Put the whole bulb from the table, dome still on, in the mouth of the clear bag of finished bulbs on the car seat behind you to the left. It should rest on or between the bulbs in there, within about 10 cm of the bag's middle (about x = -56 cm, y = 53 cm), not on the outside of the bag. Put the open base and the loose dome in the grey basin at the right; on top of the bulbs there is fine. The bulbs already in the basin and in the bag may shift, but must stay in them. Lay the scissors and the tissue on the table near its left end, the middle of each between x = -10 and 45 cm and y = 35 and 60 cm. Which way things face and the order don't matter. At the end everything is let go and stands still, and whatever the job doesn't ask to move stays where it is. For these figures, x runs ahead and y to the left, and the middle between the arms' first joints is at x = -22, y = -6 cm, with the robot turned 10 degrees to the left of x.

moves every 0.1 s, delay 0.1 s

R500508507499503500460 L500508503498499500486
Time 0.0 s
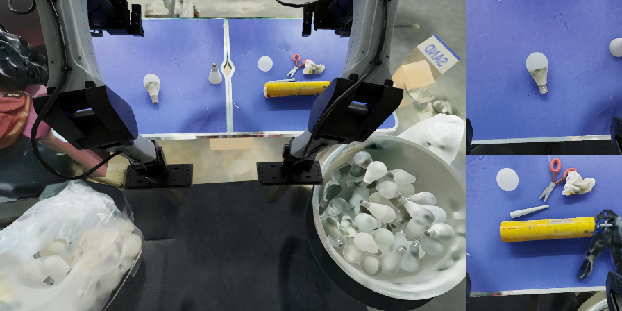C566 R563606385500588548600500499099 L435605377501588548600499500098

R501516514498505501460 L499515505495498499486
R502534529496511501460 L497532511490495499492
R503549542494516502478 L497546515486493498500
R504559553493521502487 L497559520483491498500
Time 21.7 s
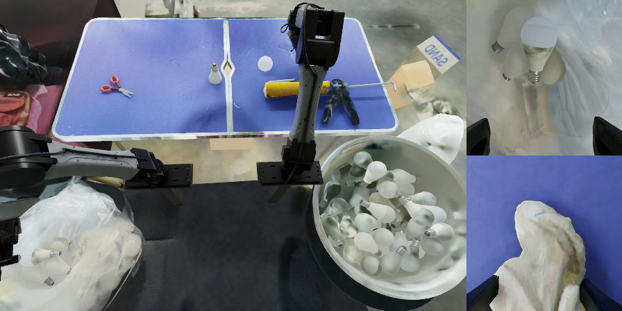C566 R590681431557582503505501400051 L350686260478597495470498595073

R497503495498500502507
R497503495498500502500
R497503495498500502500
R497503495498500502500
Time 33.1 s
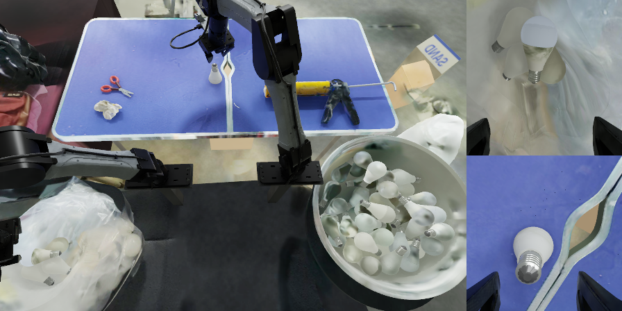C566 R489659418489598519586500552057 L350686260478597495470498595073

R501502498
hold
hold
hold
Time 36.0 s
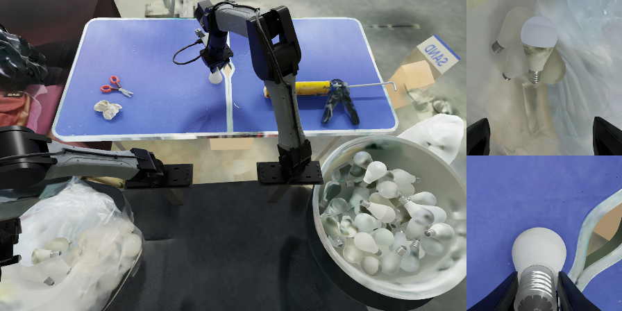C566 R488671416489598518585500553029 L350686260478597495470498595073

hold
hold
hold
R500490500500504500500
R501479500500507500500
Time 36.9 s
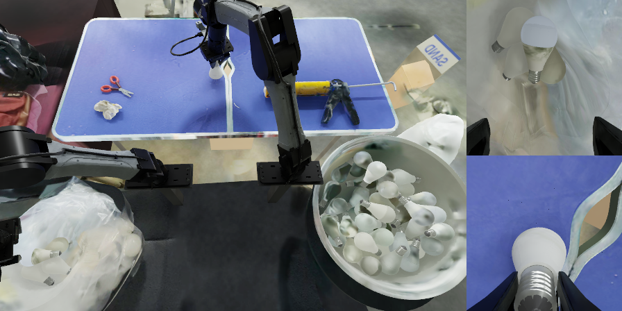C566 R491662416491598517591501542029 L350686260478597495470498595073

R588451489503533500500
R595468487502533499500
R593487484500531499500
R588495484500530499500
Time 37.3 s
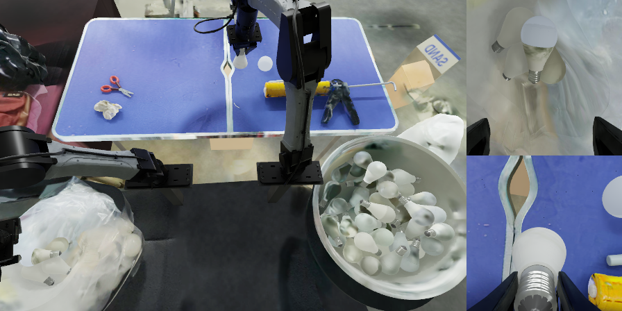C566 R520649413497598520599501511029 L350686260478597495470498595073

R585496480502529499500
R583494477504529499500
R579493471505529499500
R577494468506529499500
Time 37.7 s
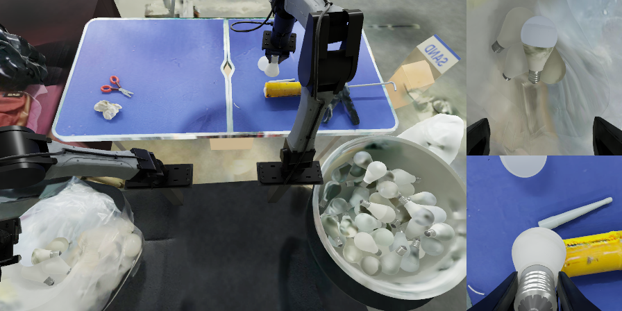C566 R551651403504598517597500477029 L350686260478597495470498595073

R574498461506528498500
R571501456505528498500
R568502451505528498500
R566502450505528497500
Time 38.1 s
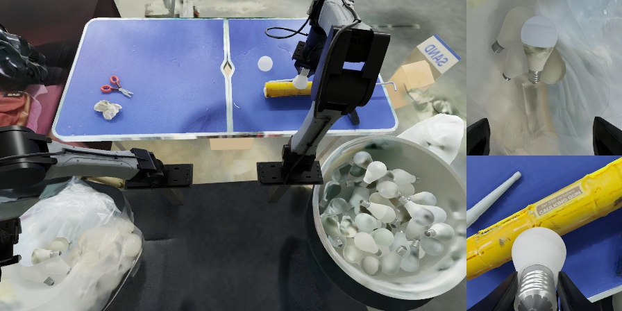C566 R572652390509598516588500452029 L350686260478597495470498595073

R563504446504527497500
R560505444504526497500
R557506441503525497500
R554507439503524497500
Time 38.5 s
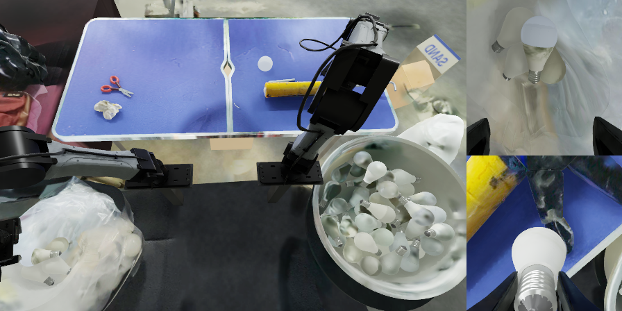C566 R593654370515598513567500426029 L350686260478597495470498595073

R551508439503523497500
R550509438503523497500
R548509438503522497500
R547509437503521496500
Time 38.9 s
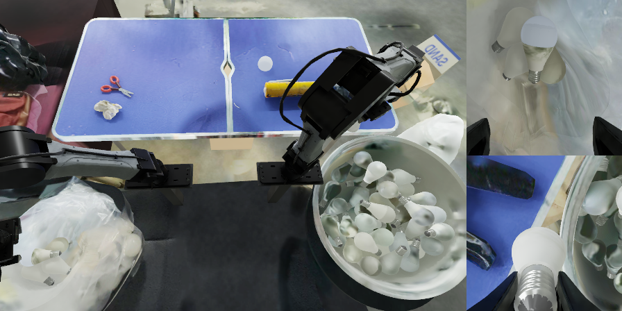C566 R611657347519598507540499409029 L350686260478597495470498595073

R547511437502521496500
R547514438501521497500
R545513441501520498500
R547508445502520496500
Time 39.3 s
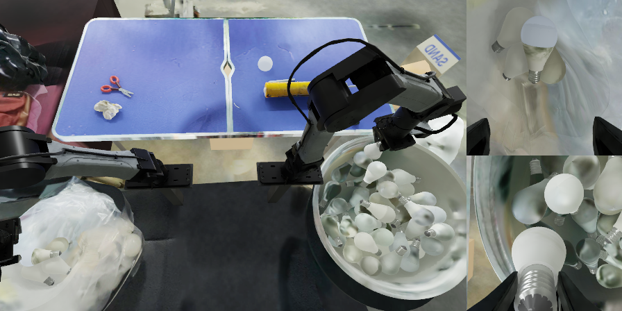C566 R624663324519598501514498401029 L350686260478597495470498595073

R542501458502515494500
R533498470502511493500
R520497486502505495500
R511496496502502495500
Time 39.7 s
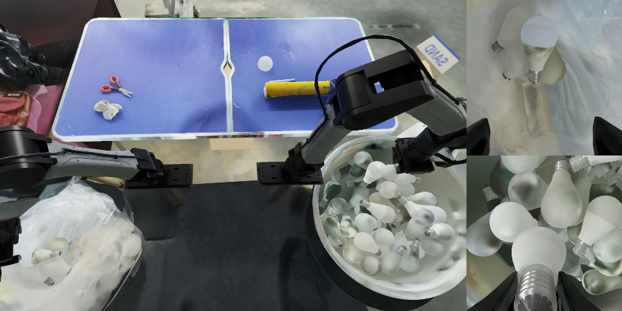C566 R634665311521598498498498400029 L350686260478597495470498595073

R507495500502500496500
R505495500501500496500
R504496500501500497500
R504496499501501497500
R504496499501501497500
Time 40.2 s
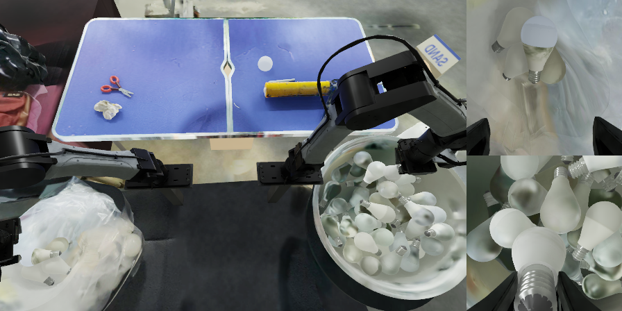C566 R635665312522598499499499400029 L350686260478597495470498595073

R503496499
R502496500
R501497500
R500497500
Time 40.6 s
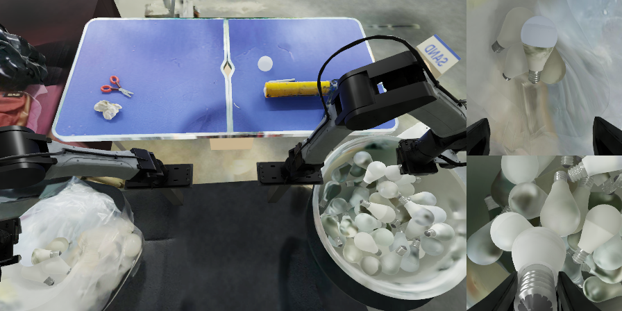C566 R636664311523597499498500400029 L350686260478597495470498595073

R500497500
hold
hold
hold
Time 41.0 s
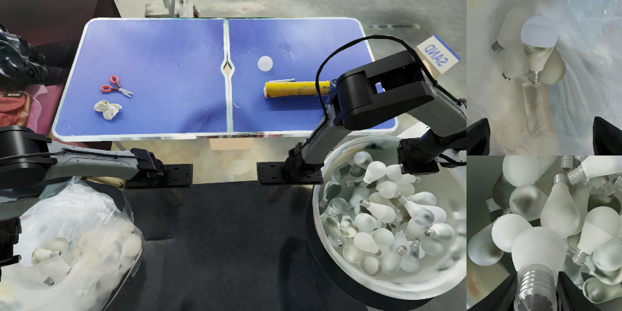C566 R636663311525597499498500400029 L350686260478597495470498595073

hold
R497503492500503501500
R496505483500506501500
R492509464500512501500
R489514452500516501500
R485518440500520501500
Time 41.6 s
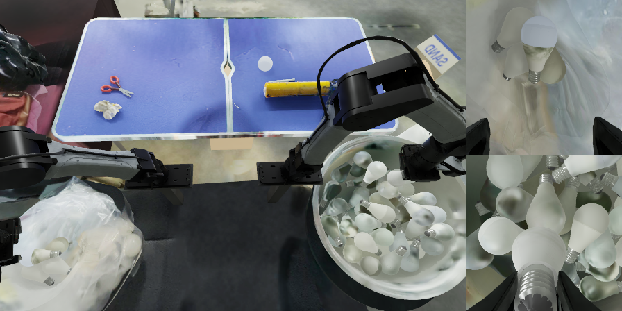C566 R634665299524597496483500402029 L350686260478597495470498595073

R485519436500522500500
R487523434500522500500
R488527435500522501500
R490541448500517502500
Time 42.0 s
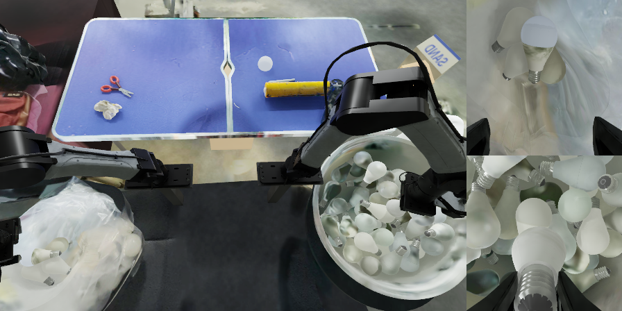C566 R630668278524596489459500409029 L350686260478597495470498595073

R492549460501513502500
R496548479500507502500
R499544491
R502535498
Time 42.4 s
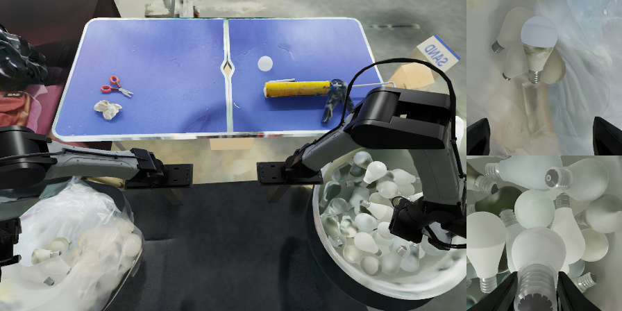C566 R627681268521597488449500414029 L350686260478597495470498595073

R502530499
R500522500
R498517501
R497512502
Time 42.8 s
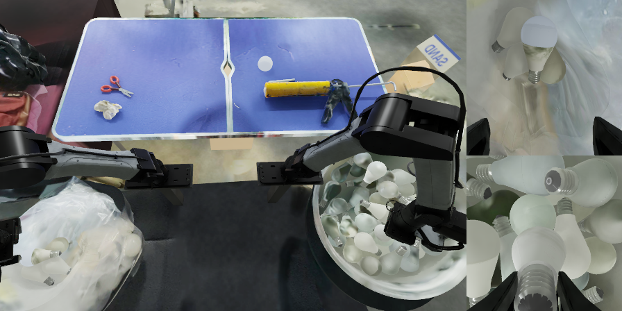C566 R629686267523597487449500414029 L350686260478597495470498595073

R496512503
R494512504501500503534
R493512504501500503534
R493511504501500503520
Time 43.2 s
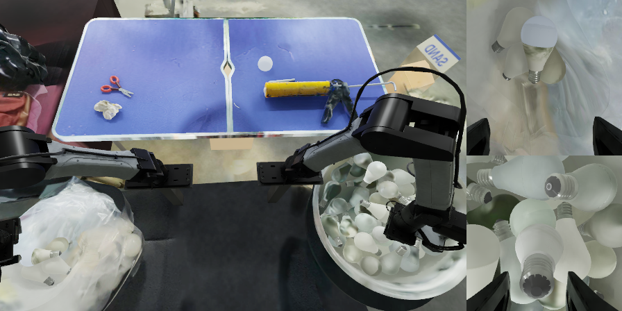C566 R629687267523596487449500414061 L350686260478597495470498595073

R495508503
R498503501
hold
hold
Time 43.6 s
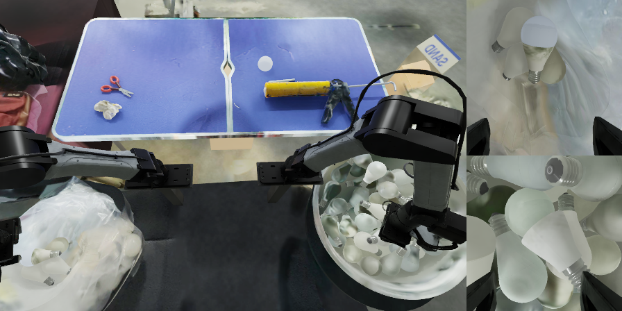C566 R628689268521597488449500414062 L350686260478597495470498595073

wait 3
R500489500500497500500
R500478501500493500500
R500455510500486500500
R502432517500479499500
R501426538499474498520
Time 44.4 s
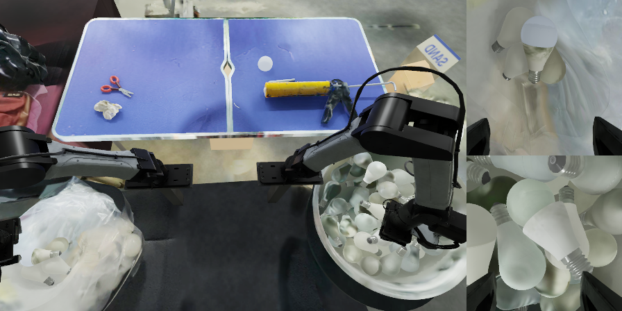C566 R626681269520597489455499411062 L350686260478597495470498595073

R497433560501470499520
R488458582503468503511
R482475588503469505500
R480488589503470505500
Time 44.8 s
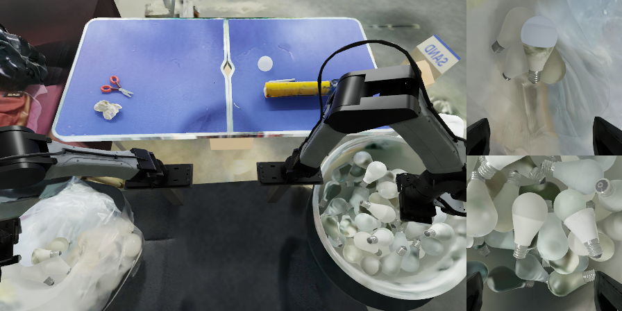C566 R628663290527596494485498401081 L350686260478597495470498595073

R479495588502472504500
R481497585502474503500
R484497582501476502500
R486496580501477501500
